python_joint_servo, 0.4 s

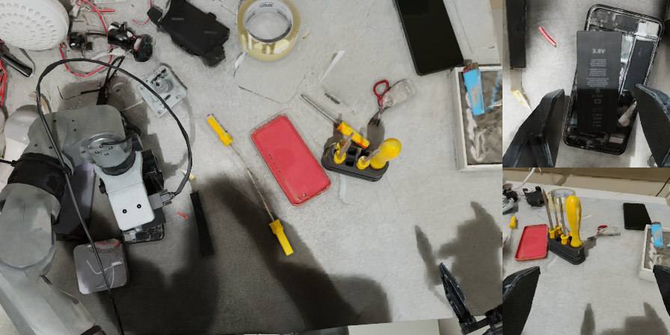R joints 17 -15 -71 -40 21 46 83, 163 -279 156, 89 37 -27, 38 -92 -2, 82. L joints -87 56 -102 39 -18 -64 -79, 253 172 41, -31 -12 -94, -34 94 0, 49. Camera 153 5 832, 18 0 -98, 1 -100 0
right.servo_j([0.301, -0.257, -1.247, -0.705, 0.363, 0.803, 1.446])
right.gripper.move(0.082)
left.servo_j([-1.516, 0.986, -1.777, 0.677, -0.320, -1.119, -1.372])
left.gripper.move(0.049)

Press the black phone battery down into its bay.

left.servo_j([-1.531, 0.952, -1.879, 0.726, -0.301, -1.156, -1.267])
